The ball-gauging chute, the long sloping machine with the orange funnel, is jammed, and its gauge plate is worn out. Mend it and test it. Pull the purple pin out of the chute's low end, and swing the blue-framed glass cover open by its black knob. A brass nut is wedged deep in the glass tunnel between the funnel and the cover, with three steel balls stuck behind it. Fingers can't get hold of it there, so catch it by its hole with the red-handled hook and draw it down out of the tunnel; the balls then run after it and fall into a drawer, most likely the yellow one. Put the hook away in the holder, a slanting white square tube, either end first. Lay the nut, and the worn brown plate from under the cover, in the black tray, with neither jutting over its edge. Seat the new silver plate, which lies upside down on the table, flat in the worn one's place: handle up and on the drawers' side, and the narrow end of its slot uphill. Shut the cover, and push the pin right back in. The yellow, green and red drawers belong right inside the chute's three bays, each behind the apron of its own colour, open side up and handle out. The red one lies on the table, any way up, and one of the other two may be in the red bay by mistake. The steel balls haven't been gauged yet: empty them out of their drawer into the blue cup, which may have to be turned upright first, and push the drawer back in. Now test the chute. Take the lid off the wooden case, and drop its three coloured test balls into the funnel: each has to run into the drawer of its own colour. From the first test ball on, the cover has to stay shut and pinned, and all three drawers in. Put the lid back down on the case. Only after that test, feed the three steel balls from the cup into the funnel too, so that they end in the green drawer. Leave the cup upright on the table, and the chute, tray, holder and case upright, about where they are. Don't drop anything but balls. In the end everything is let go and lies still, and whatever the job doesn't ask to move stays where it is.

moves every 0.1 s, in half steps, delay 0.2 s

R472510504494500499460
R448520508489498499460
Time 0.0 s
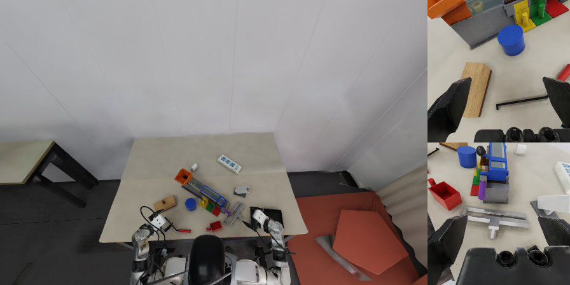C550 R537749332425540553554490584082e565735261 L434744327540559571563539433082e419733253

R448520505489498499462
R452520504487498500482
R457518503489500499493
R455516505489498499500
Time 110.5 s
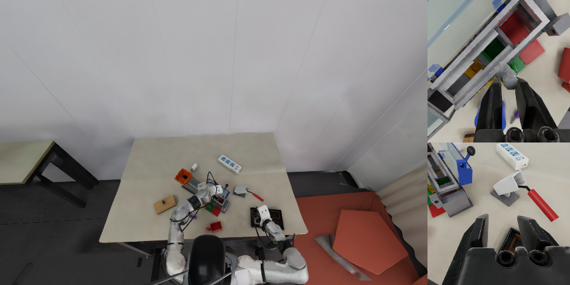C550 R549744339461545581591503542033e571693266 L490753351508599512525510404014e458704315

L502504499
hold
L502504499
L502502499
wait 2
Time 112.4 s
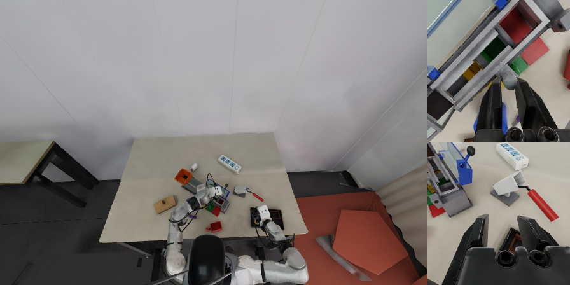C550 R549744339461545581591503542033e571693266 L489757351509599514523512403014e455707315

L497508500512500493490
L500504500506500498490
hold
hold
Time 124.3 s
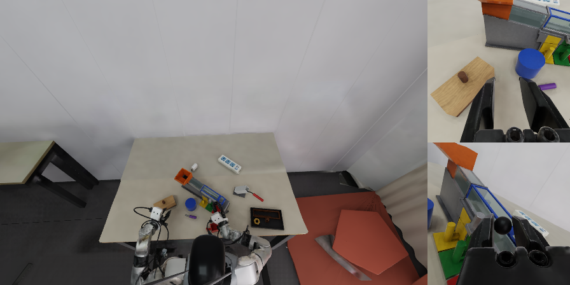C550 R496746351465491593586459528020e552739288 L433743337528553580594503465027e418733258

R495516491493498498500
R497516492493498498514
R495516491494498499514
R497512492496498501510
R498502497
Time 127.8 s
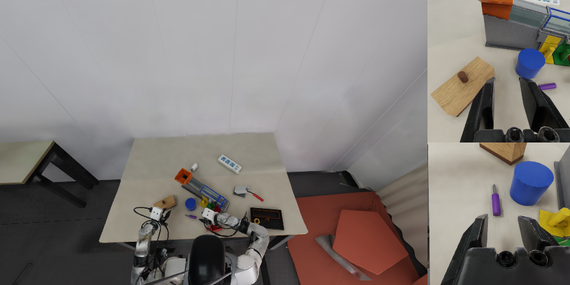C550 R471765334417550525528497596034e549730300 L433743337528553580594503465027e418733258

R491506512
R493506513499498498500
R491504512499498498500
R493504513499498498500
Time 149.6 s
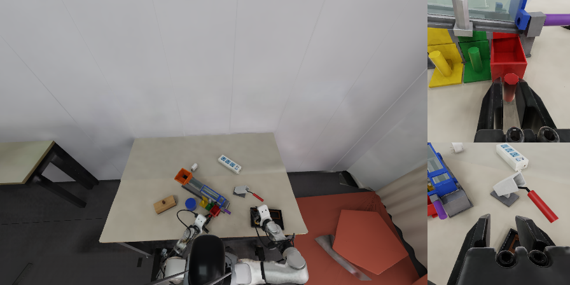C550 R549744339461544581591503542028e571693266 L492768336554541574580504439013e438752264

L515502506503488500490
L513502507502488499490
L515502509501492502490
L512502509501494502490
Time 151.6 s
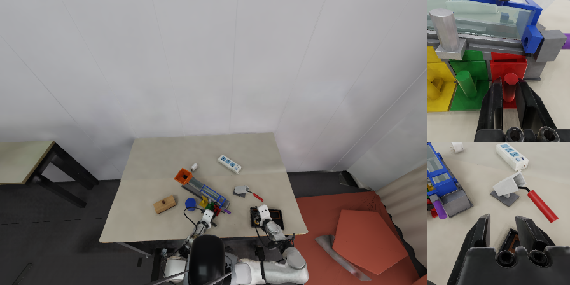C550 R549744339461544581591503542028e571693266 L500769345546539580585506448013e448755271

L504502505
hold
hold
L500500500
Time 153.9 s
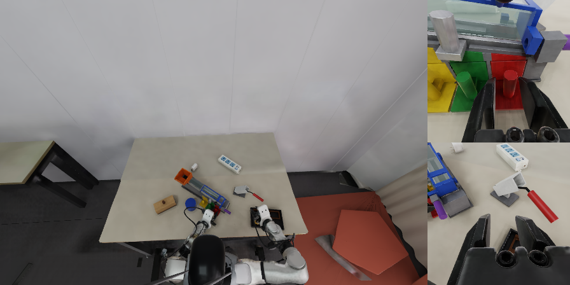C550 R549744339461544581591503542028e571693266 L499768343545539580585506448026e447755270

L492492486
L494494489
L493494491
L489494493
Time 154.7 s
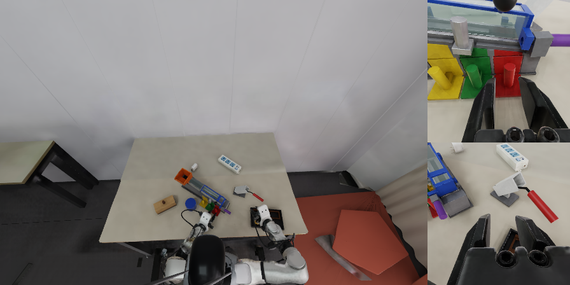C550 R549744339461544581591503542028e571693266 L495766340546539580585507448026e444754267

L477486506496506501500
L471480508496508501500
L465478507496508501500
L456472509497510502500
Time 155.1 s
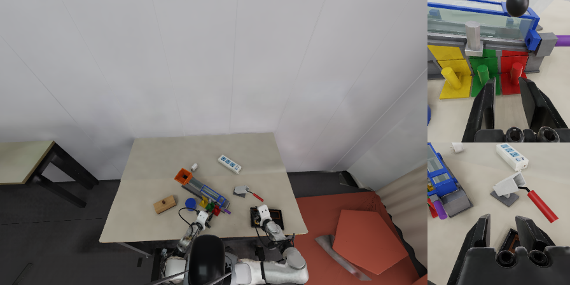C550 R549744339461544581591503542028e571693266 L492763341549541577583506444026e440753268

L451468508496512501500
L437464514494516502540
L428462516492516503540
L436470515494512502540
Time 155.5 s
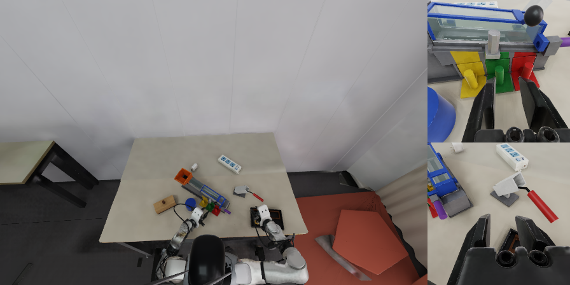C550 R549744339461544581591503542028e571693266 L484759341554544571577507437039e434749271

L431480516491512502524
L424486516491516502512
L413484522495518504500
L418498521496516501500
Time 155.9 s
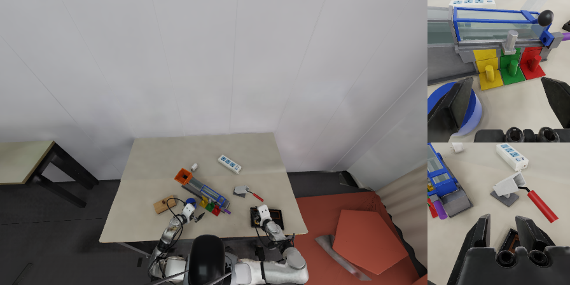C550 R549744339461544581591503542028e571693266 L473756343560550562570505428081e426743274

L425508521497514502500
L434516519497510502500
L444516516498508504500
L454512513
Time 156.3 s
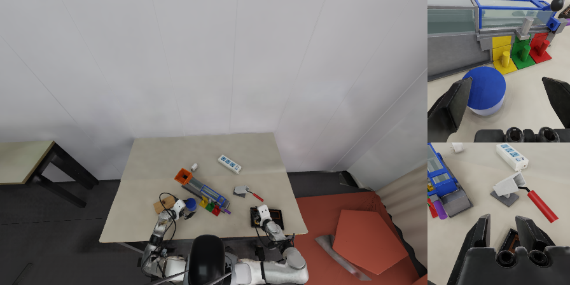C550 R549744339461544581591503542028e571693266 L461757345567552553561503421081e422737277

L463510511500502503500
L467508510500502503500
L472506509
L473506508502500503500
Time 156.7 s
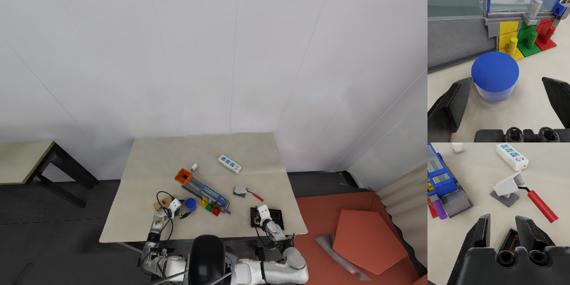C550 R549744339461544581591503542028e571693266 L457760346568554549558502418081e421736279

L475504510
L476504511501500502500
L477504510
L482500509
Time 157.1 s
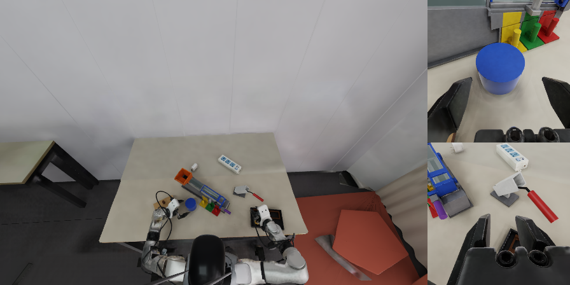C550 R549744339461544581591503542028e571693266 L454763346568555548556502417081e422736280

L485496507
L488492507
L491492507
L491492507
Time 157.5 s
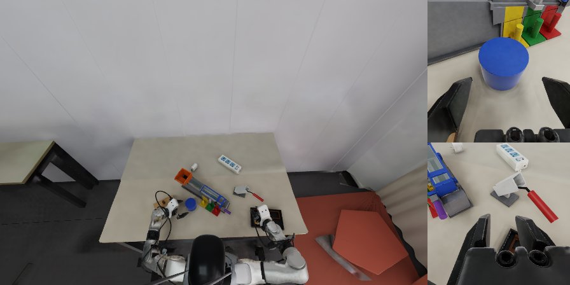C550 R549744339461544581591503542028e571693266 L453764346569556547555502417081e422736281

L491492507
L491492507
L492492506
L495494504
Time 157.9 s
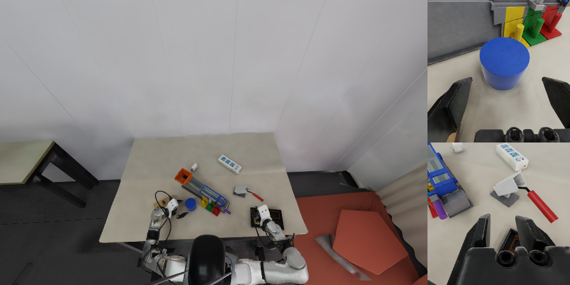C550 R549744339461544581591503542028e571693266 L452763347568555548556502417081e422736281

hold
hold
hold
hold
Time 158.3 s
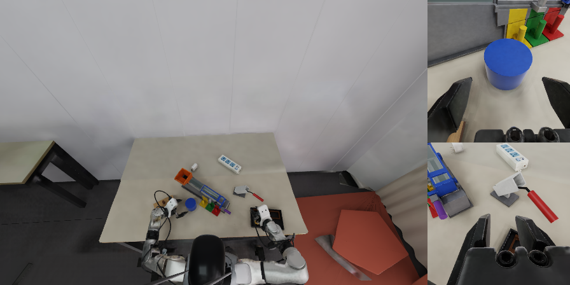C550 R549744339461544581591503542028e571693266 L452763347568555549557503418081e422736281

L515510509
L528518516
L525522513
L522524508
L520522510
L523522510
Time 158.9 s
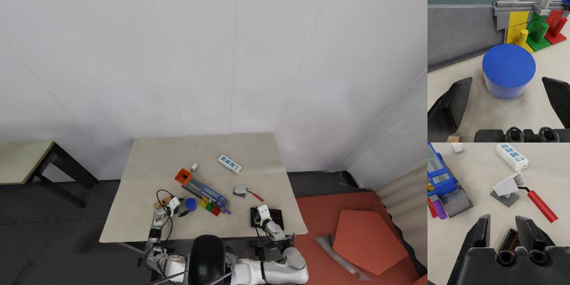C550 R549744339461544581591503542028e571693266 L455765349568554549557502418081e424737283

L518518506
L514516504
L515514506
L517514505498504501500
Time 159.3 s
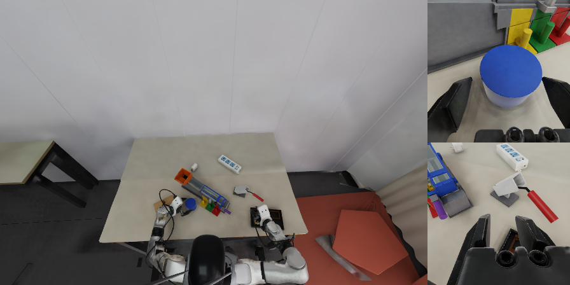C550 R549744339461544581591503542028e571693266 L458767351568555549557502418081e426738285

L512512503
L511512501
L512512503
L511510501
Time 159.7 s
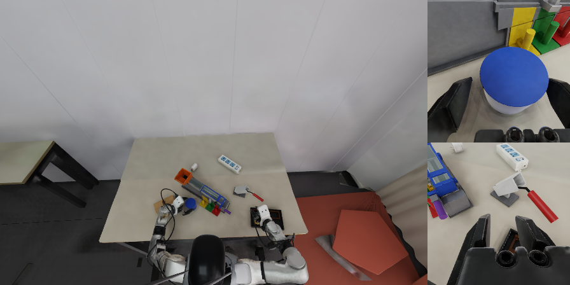C550 R549744339461544581591503542028e571693266 L459768353568555548556503418081e427738286

L507506499
L506504498
L506504498
L508504497
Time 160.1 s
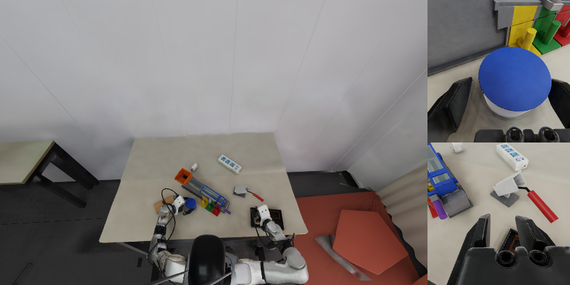C550 R549744339461544581591503542028e571693266 L460769353569555548556502417081e428739287

L508504497
L506504498
L502504499
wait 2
L500500500500500500460
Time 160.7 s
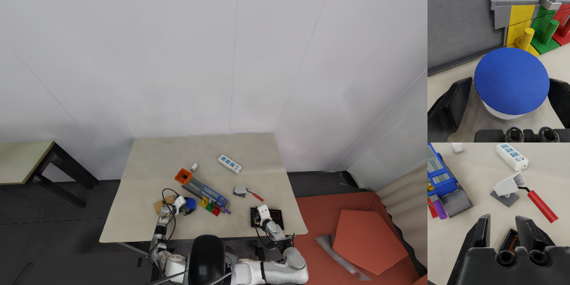C550 R549744339461544581591503542028e571693266 L461769352569555547555502417081e428739287

L500500500500500500460
L500500500500500500460
L500500500500500500460
L500500500500500500460
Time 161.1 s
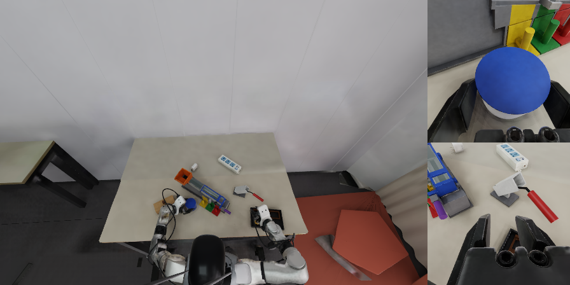C550 R549744339461544581591503542028e571693266 L461769352569555547555502417066e428739287

L500500500500500500460
hold
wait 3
R486494496513496497540 L502480499
R473488491526490497540 L505462496498500497490
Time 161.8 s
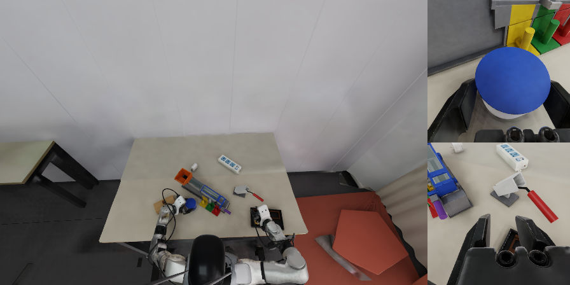C550 R549744339461544581591503542028e571694266 L461769352569555547555502417066e427738287

R459484487538484496540 L514446486490504485490
R455484485540482496521 L524444479483506475490
R452482484543480497509 L532446470475510469490
R451482483543480497500 L537446466473512465490
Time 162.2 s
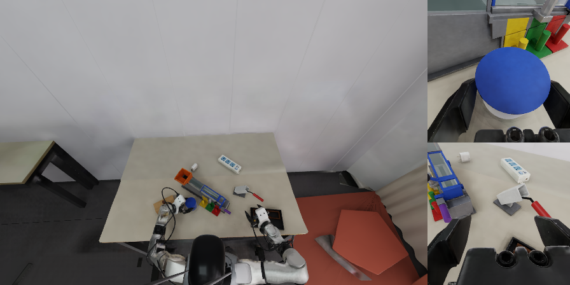C550 R544741338457530585588492547081e571696266 L463763351572554543554495416066e426737287

R452484481542482495500 L537446463472512464490
R454486480542482495500 L536448464472512464490
R454490480540482496500 L536446464472512464490
R454490480542480495500 L537446463470514462490
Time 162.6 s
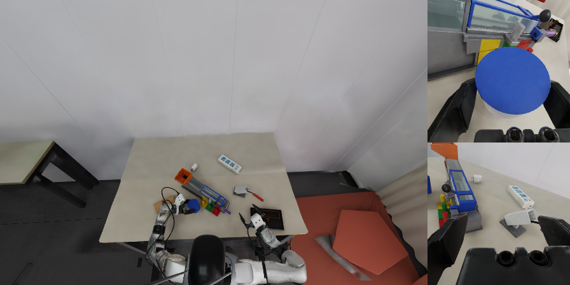C550 R536737336448508585582477552082e573704266 L469755344584545529545470416066e426736287

R454488480542480495500 L538446460470514462490
R454488480542480495500 L539446462472514461490
R454490480542482495500 L537446463472512461490
R454490480543482494500 L537446463470512462490
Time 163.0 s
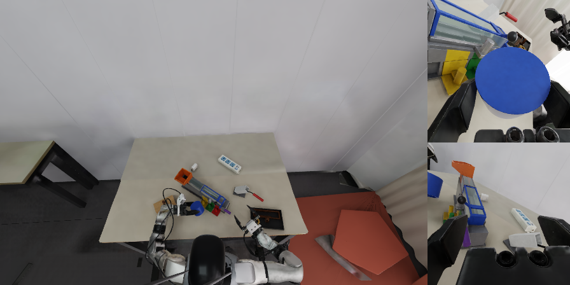C550 R528735333439489579576462553082e573713267 L475747338594531516531448421066e426736288

R452490481543482494500 L536446462470514462490
R452492481543480494500 L535448460469514463490
R454492480542480495500 L535450460470514462490
R456494479542480495500 L533448461470514462490
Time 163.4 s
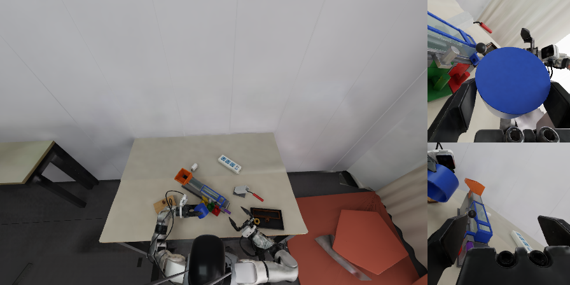C550 R519733330431472567569446548082e571723269 L482738332599512505512430430066e429739288

R454494477542482495500e473554511 L533448461470514462490
R453496479543482497500e468554515 L532448460469514463490
R454496480543482497500 L526456465474512467490
R456500479542480495500 L518462471479510473490
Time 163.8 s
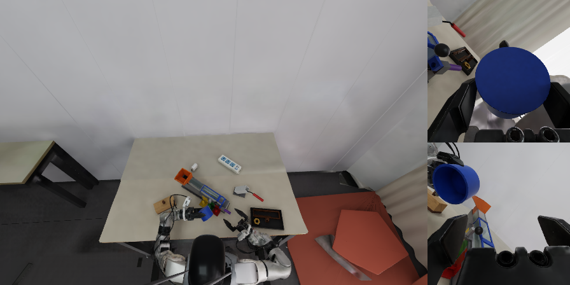C550 R511731326424458550563433540082e566731272 L488731326600491498492418444066e433742288

R456500479542480495500 L509476483490506485490e494500492
R458502479539482495500 L504484489495504491490e482492494
R470502485528486496500 L501494494
R476502486522488498500 L503494495498502494490
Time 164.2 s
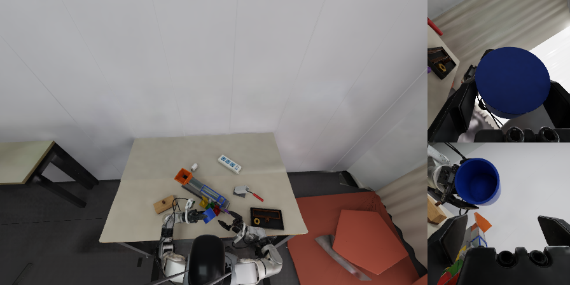C550 R504731323419451530557423528082e561738276 L490727323598482496483415451066e435745287

R477500487520490500500 L500496497
R476498486521490501500 L500496497
R477498487518490501500 L500496497
R484498490513492500500 Le486490498
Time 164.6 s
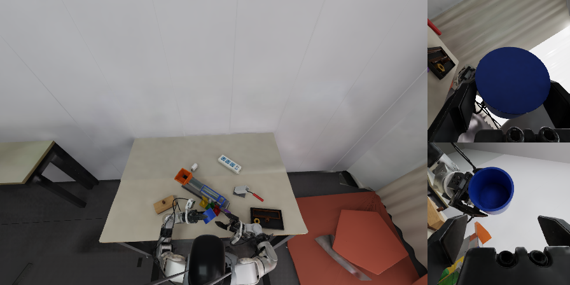C550 R500732321416449520554418520082e557741279 L490726323598480495481415452066e433744286

R484498490513492500500 Le486490498
R483496491514492502500
R480496490515490503500
R485496491510494503500
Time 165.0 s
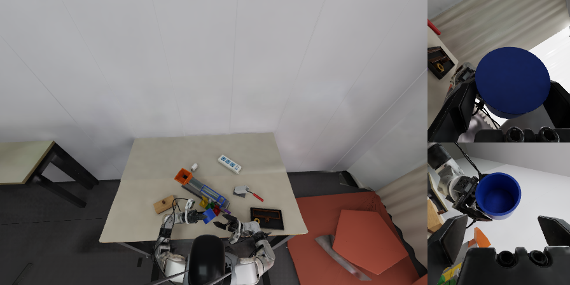C550 R498732320415449512552416515082e555741281 L490726322598479495479415452066e432743286

R492496493504496502500
R496494495
R495494494
R495494494
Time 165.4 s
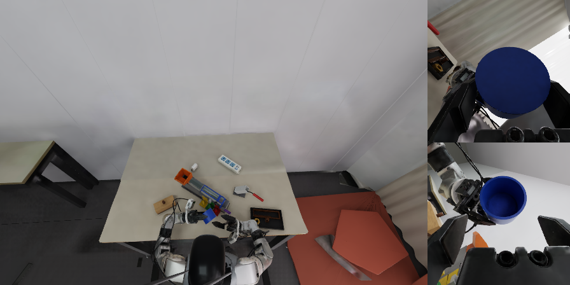C550 R497733319415449509552416513082e554742282 L490726322598480495480415452066e432743286

R495494494
R496496495
R498498497
hold
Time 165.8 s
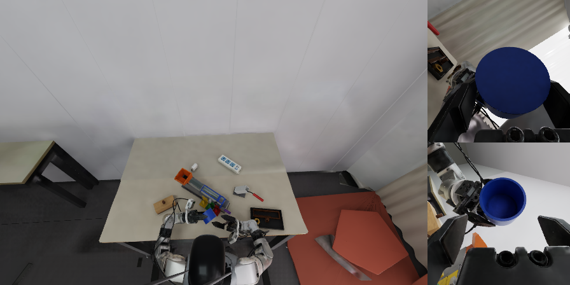C550 R496732319415448508552416512082e554742282 L490726322598480495480415452066e432743286

hold
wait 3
R484488502
R467476503500498500500
R457468506501496502500
